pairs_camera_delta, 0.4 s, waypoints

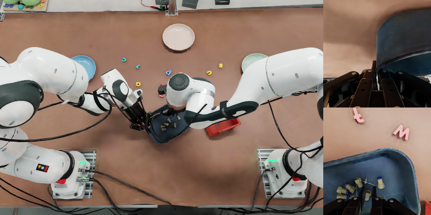R 67 32 997, 2 33 94, 95 -29 8, 16. L -67 119 992, 47 77 42, 85 -53 1, 5. Camera 1034, -2 -33 -94

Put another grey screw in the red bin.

R: position x=-12 y=+15 z=+47 rotation rx=+0.4 ry=+0.1 rz=-0.2 grip=+1 | L: position x=+0 y=+0 z=+0 grip=-5
